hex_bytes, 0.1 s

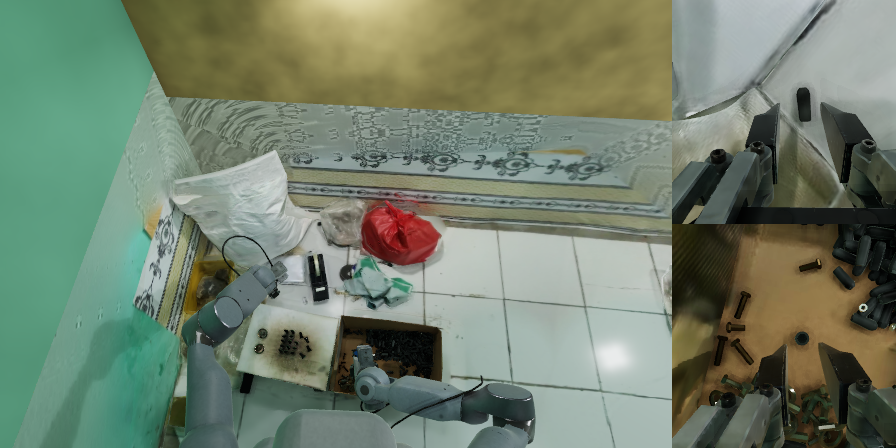R 78 1504 299, -5 93 37, 99 0 13, 22. L -249 1526 578, -2 96 26, 67 21 -71, 27. Camera 1568, 0 87 49, 100 0 0

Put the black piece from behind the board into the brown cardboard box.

800800800800800800C687F48008208057E97F8BC3
